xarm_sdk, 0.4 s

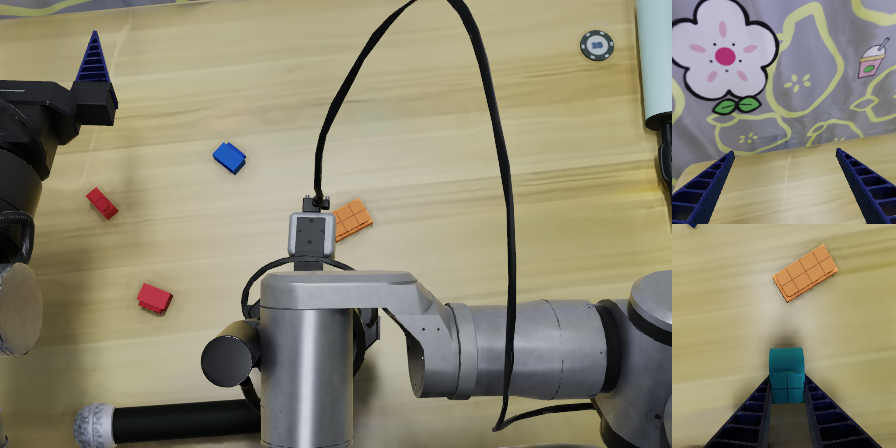R 293 -5 37, 32 -3 -95, -12 -99 -1, 31. L 539 223 225, 95 -14 -28, -15 -99 1, 103. Camera 153 -8 892, 27 -3 -96, -11 -99 0
right.set_servo_cartesian([292.8, -4.8, 36.9, -179.5, -18.7, -7.1])
right.set_gripper_position(256)
left.set_servo_cartesian([538.7, 222.6, 224.6, 178.8, -73.6, -7.3])
left.set_gripper_position(850)

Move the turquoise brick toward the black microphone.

right.set_servo_cartesian([291.2, -1.6, 23.4, -179.6, -18.7, -7.1])
right.set_gripper_position(0)
